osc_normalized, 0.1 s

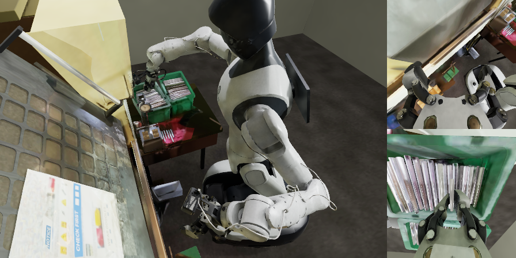R 541 -440 150, 30 17 -94, 52 -85 1, 9. L 250 453 332, 74 -30 -60, -36 -93 2, 120. Camera 236 759 1080, 0 -68 -74, -100 0 0

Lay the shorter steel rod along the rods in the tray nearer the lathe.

[0.000, 0.000, 0.000, 0.000, 0.000, 0.000, 1.00, 0.000, 0.000, 0.000, 0.000, 0.000, 0.000, -1.00]
